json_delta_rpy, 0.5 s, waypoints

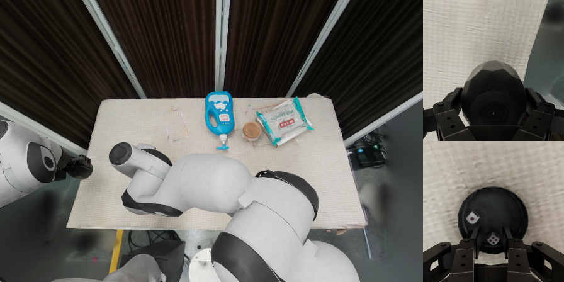R 359 280 31, 0 -1 -100, -15 -99 1, 26. L 345 530 143, 0 0 -100, -28 96 0, 69. Camera 205 12 908, 37 4 -93, 10 -99 0

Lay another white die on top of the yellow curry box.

{"right": {"position": {"x": -1.7, "y": -4.6, "z": 17.9}, "rotation": {"roll": 0.0, "pitch": 0.4, "yaw": -0.4}, "grip": 0.00}, "left": {"position": {"x": 0.2, "y": 0.1, "z": 0.0}, "grip": 0.35}}
